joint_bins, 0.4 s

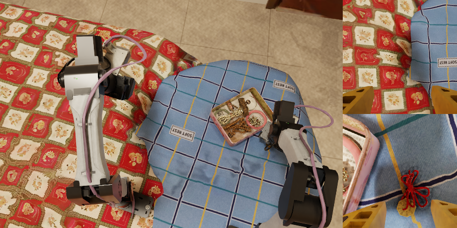R joints 8 104 61 -32 10 22, 367 -208 48, 28 -14 -95, -28 -96 5, 46. L joints 24 80 103 -86 12 22, 271 311 322, 48 -2 -88, -2 -100 1, 58. Camera -68 33 1070, 37 13 -92, 32 -95 0

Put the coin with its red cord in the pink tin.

129 128 128 128 130 130 123 128 128 128 128 128 128 156
